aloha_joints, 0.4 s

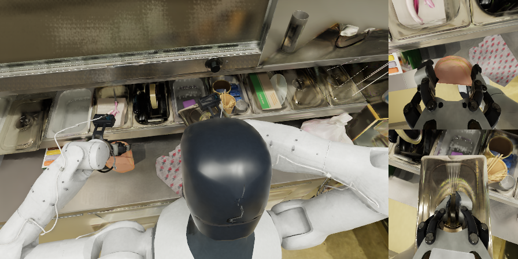R joints -82 68 132 -128 84 31 17, 380 -62 325, 72 23 -66, 32 -95 1, 9. L joints 104 1 -138 -132 -10 34 -75, 372 297 251, 55 -11 -83, -17 -99 2, 82. Camera -76 64 1017, 53 -8 -84, -14 -99 0
[1.815, 0.023, -2.416, -2.306, -0.166, 0.601, -1.316, 0.68, -1.434, 1.185, 2.312, -2.241, 1.472, 0.549, 0.289, 0.08]

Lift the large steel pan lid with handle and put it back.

[2.072, 0.488, -2.532, -2.394, -0.636, 0.922, -0.822, 0.36, -1.066, 0.748, 1.895, -2.381, 1.009, 0.303, 0.643, 0.00]
